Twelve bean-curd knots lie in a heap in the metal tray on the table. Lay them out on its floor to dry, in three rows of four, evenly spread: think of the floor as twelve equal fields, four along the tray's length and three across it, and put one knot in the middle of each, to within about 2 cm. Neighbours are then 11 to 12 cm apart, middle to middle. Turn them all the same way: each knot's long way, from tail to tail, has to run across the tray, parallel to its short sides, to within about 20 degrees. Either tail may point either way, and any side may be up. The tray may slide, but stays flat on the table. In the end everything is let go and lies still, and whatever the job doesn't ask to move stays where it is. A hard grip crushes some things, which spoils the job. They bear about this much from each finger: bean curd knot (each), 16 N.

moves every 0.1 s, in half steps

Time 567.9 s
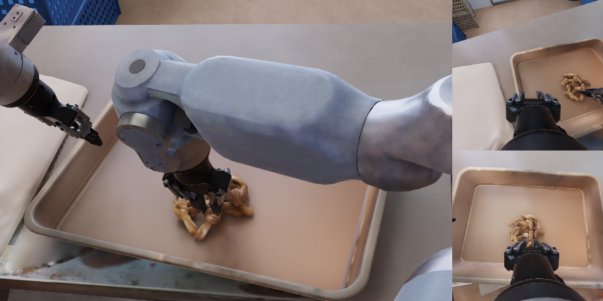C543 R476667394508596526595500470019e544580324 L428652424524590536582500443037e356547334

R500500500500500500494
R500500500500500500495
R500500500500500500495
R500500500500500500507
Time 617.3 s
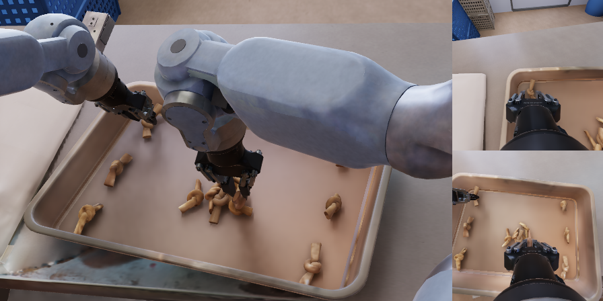C543 R487666400508596525597499474016e549575322 L444669454519586546593500462035e388565347

R500460500 L500462500
R493446473512502498500 L491432484498506502500
R488444441523506493500 L481414467496512503500
R476482409527504491500 L463432438496518503500
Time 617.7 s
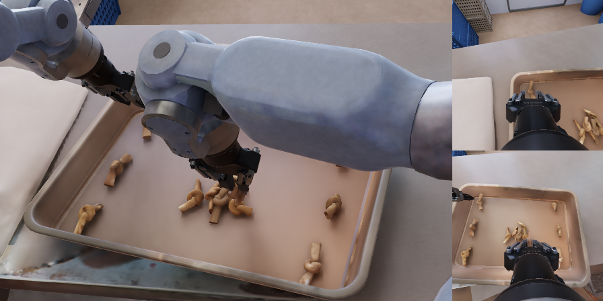C543 R487657395512594533595499470016e553573320 L442657451520587545591500459035e383557346

R470514400529504492500 L451464408495520503500e420414467
R478542423517502495500 L448492392493520504500e427420462
R486546458509498496500e489498508 L451492396493522505500
R496524489505500497500e488476513 L460496422495516503500
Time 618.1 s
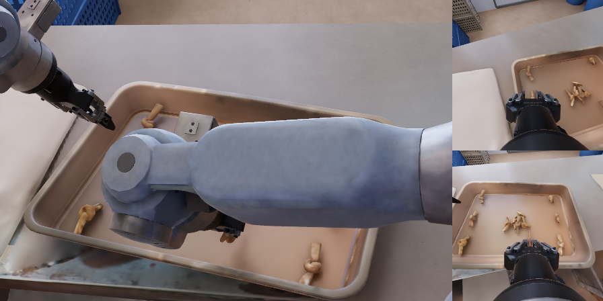C543 R484663382517587547594499467016e554574319 L431652431524589538584500445035e367541338

R499504496 L475496446496508501500
R499494504 L492500471e500472490
Re498488502 L498500490e512478498
Re498488502
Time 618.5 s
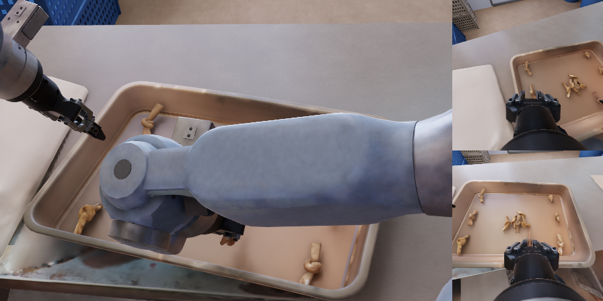C543 R484663382518586547594499467016e553572320 L429651426525590536582500443035e365537336

hold
hold
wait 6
R502518498500506500500
R504536497500510500500
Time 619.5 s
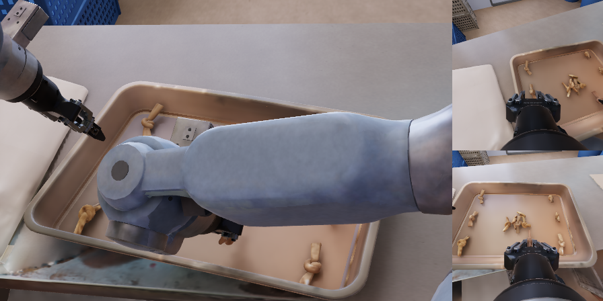C543 R483664382518586548594500465016e552572320 L429651426525590536582500443035e365537336

R505540495500506500500 Le520480500
R505532497500504500500e488488511 Le527474501
R504516499498502500519e488480511
R506504501500500498519
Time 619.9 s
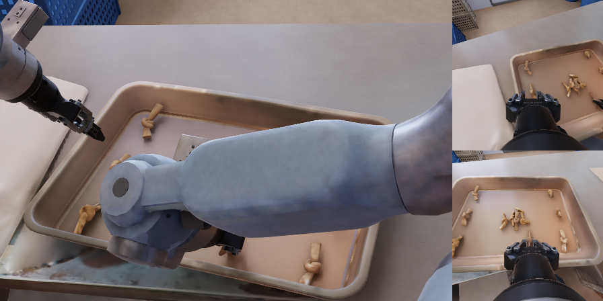C543 R484670381519586547593500462026e550571322 L429651426525590536582500443035e368534336

R504502501500500498514
hold
hold
hold
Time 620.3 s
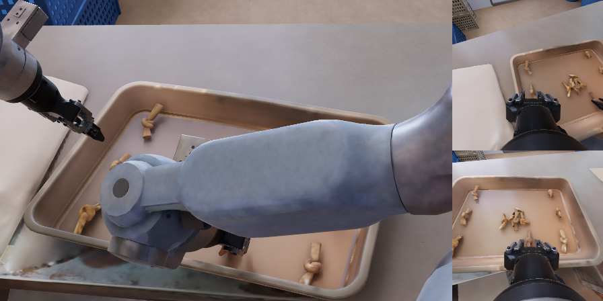C543 R484670381520586547593499462034e550571322 L429651426525590536582500443035e368534336

hold
R502480500 L516504489498502502500
R500460500 L532506477
R514430507500494502500 L565512457495504503500
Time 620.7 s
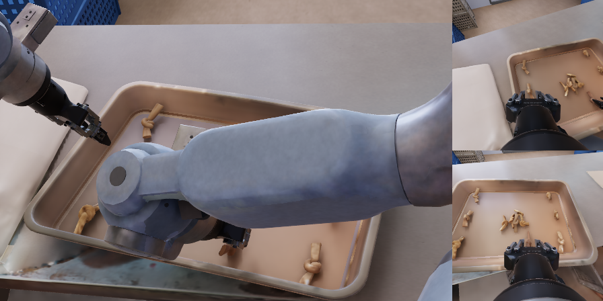C543 R485665381520587546593498463034e552568320 L433652423524591535582500443035e371533337

R530414508498488502500 L584514442493504505500e564480512
R569434519498484502500e572448441 L601516433491506506500e576478513
R593464524498480502500e581466425 L595518434491506508500
R618488521496484501500 L591518437491504508500
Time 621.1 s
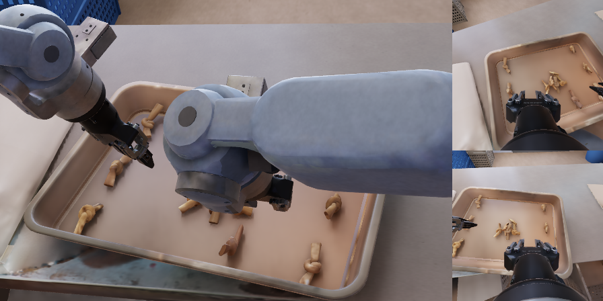C543 R500654385513588546597499475034e566560308 L452655411521593529581500441035e384530339

R613492522496482501500 L593518435491506506500
R611492525496484501500 L570514451495506503500
R609492523496486501500e547508429 L545510469496502503500
R581492518498490500500e531510451 L520506486e501514506
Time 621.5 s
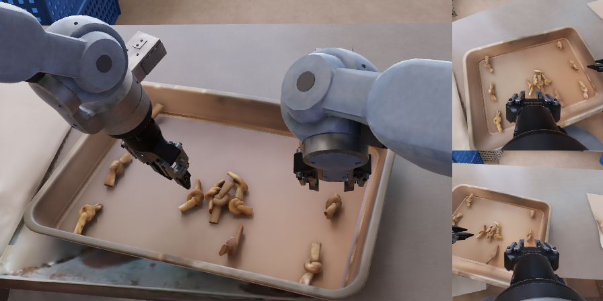C543 R519652389507589545599499488034e577559294 L464658402519595525579500439035e393531340

R554498514498496500500 L509502494e487516507
R522500506
R511498504
hold
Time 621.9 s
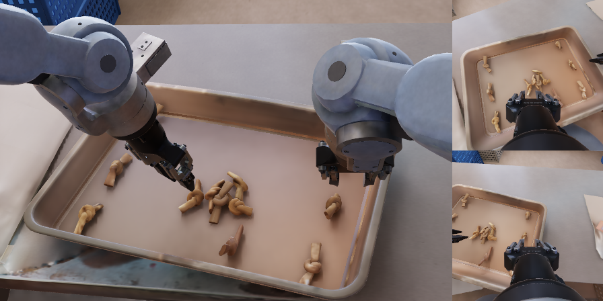C543 R526652391506590544599499489034e579559291 L466658401519595525579500439035e392533341

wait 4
L508516511500504500500
L518534521500508500500
L518550517500508500500
L511554514500506500500
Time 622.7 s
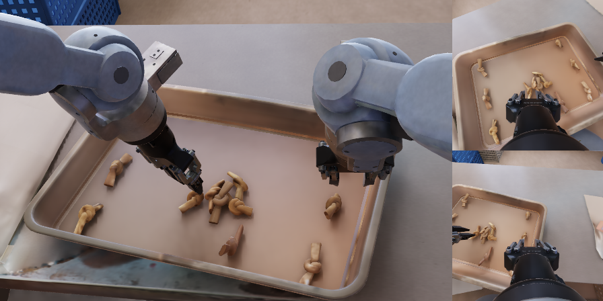C543 R526652391506590544599499489034e579559291 L468665405520595524576500435035e395538343

Re498484502 L506546509
Re496480503 L505534505
L502516502500500500495
L502506500500500500495e495512503
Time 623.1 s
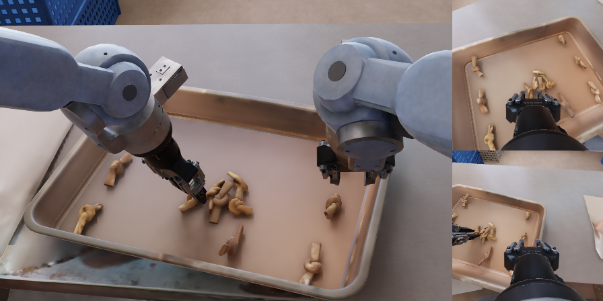C543 R526652391506589544599499489034e579557291 L469670406520595524576500435033e397543345

L502500500500500500494e494508501
L502500498498500500494
L500500500500500500494
L502500500500500498494
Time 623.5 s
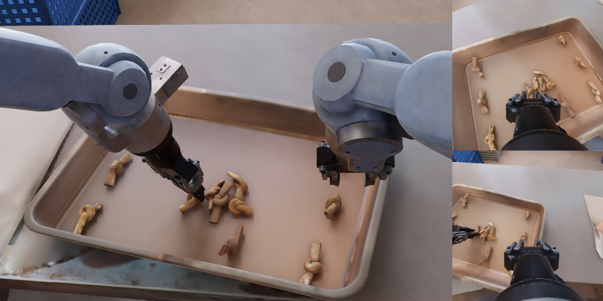C543 R526652391506590544599499489034e578557291 L469670406520595524576500435025e396544345

L502500498500500500494
L500500498500500500494
L500500498500500500494
L500500500500500500494
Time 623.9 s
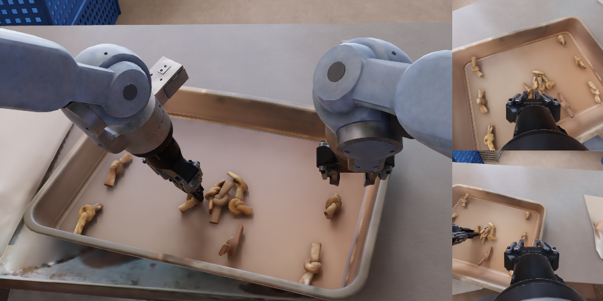C543 R526652391506590544599499489034e578557291 L469670406520595524576500435020e396544345

L500500500500500500494
L500500500500500500495
L500500500500500500495
R482504504498492500500 L500478500500500500507
R466508505496484499500 L500458500
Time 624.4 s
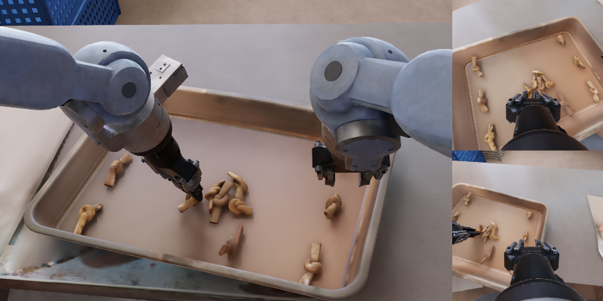C543 R524652391504590544600499492034e578557292 L469669405520595523576500435019e396543345

R439516510491472498500 L482438479500506500500
R417522514487462496500 L464432452500512500500
R405526517485456497500 L445462427500514500500
R404526521485456497500e421444583 L437498411500516500500
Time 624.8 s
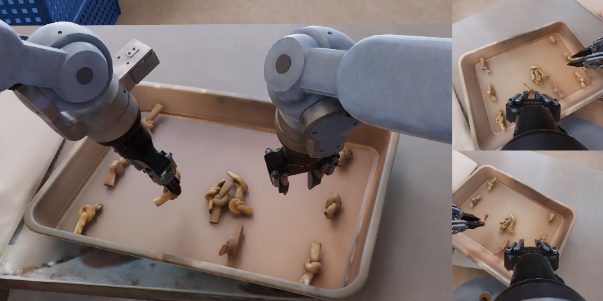C543 R504657393493594534597499523034e568554305 L461658396522595523570501429019e385532340

R408524520487458496500e391402587 L453530428498512500500
R425514525490460492500 L477536458498508500500
R456512523493474493500 L493524483e512494500
R473510516495484495500e431464534 L495510493e518486498
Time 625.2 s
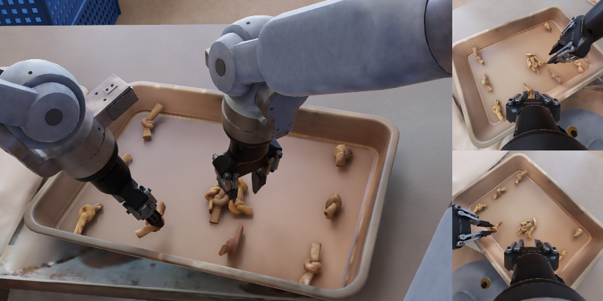C543 R487661396487596524588500547034e548540319 L456663388523595521567500426019e380531339

R494504509499494496500e466480515
R502498508
R507500503
R504500501
R504500501
R504500501
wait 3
